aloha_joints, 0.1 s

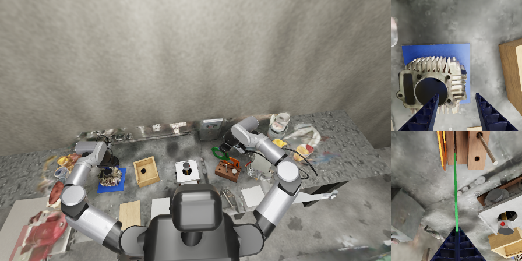R joints -110 -72 85 -80 62 -73 -118, 486 -180 228, 19 23 -96, -87 48 -6, 2. L joints -90 87 -84 -67 -75 -77 -96, 445 473 137, 18 2 -98, 6 -100 -1, 52. Camera -106 -21 1155, 62 -2 -78, -5 -100 -1
[-1.573, 1.521, -1.473, -1.167, -1.302, -1.344, -1.668, 0.50, -1.928, -1.249, 1.483, -1.395, 1.088, -1.280, -2.056, 0.02]

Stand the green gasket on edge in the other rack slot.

[-1.573, 1.521, -1.473, -1.167, -1.302, -1.344, -1.668, 0.50, -1.934, -1.311, 1.562, -1.461, 1.064, -1.223, -2.085, 0.00]
